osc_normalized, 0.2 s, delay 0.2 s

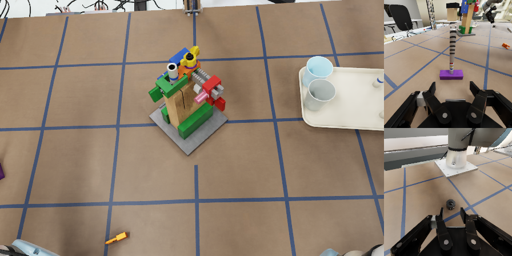R 313 -577 57, -67 32 -67, 43 90 0, 48. L 402 636 37, 42 -71 -57, -86 -51 1, 88. Camera 170 -22 809, 41 3 -91, -2 -100 -4

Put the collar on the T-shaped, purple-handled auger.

[-0.097, 0.047, -0.096, 0.001, 0.001, -0.033, -0.09, 0.065, -0.109, -0.063, 0.003, -0.002, -0.004, -1.00]
